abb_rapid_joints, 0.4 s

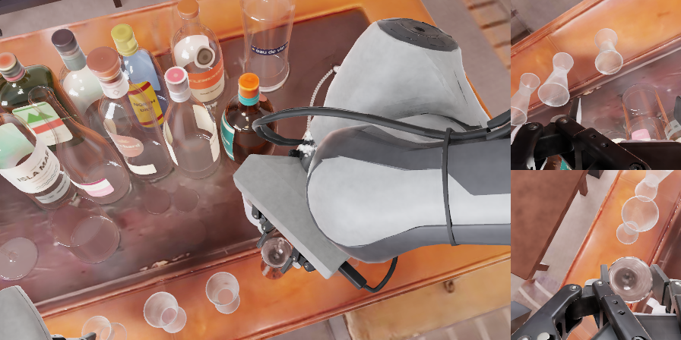R joints 16 -1 30 -142 43 141 75, 297 -75 156, -20 39 -90, 90 43 -1, 43. L joints -10 -40 -45 -167 -41 147 9, 273 207 190, 26 -14 -96, 48 88 0, 87. Camera 153 -3 761, 40 -12 -91, -29 -96 0
T_ROB_R: MoveAbsJ [16.2,-1.3,29.6,-142.3,42.6,140.8,75.2], vmax, fine, tool0;
T_ROB_R: g_MoveTo 42.8;
T_ROB_L: MoveAbsJ [-10.4,-40.2,-45.2,-166.9,-41.2,146.8,8.5], vmax, fine, tool0;
T_ROB_L: g_MoveTo 87.3;

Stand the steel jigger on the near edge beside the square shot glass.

T_ROB_R: MoveAbsJ [17.7,1.4,31.0,-146.4,48.1,148.9,71.5], vmax, fine, tool0;
T_ROB_R: g_MoveTo 3.2;
T_ROB_L: g_MoveTo 87.6;
